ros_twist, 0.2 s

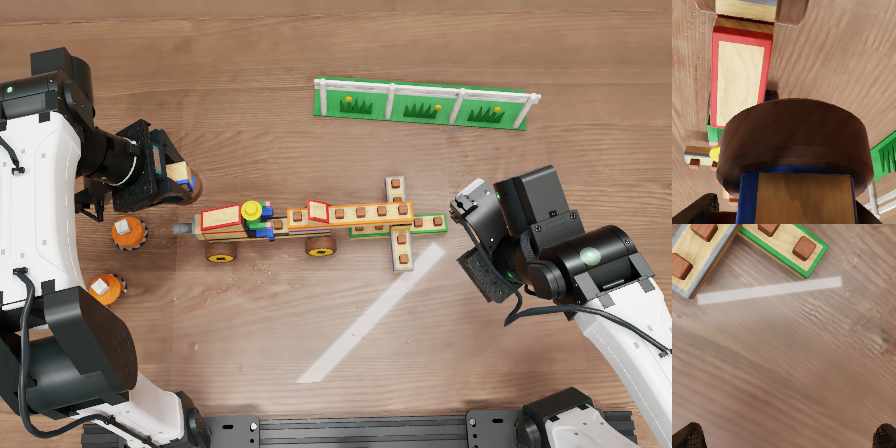R 234 -168 167, 34 12 -93, 59 -80 11, 58. L 332 240 198, 10 -49 -87, 98 19 0, 42. Camera 20 38 903, 33 -1 -94, -2 -100 0

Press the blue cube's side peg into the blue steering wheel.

right_twist: {linear: {x: 0.000, y: 0.000, z: 0.000}, angular: {x: 0.00, y: 0.00, z: 0.00}}
right_gripper: {position: 0.058}
left_twist: {linear: {x: 0.031, y: 0.077, z: -0.003}, angular: {x: -0.02, y: 0.02, z: 0.21}}
left_gripper: {position: 0.000}
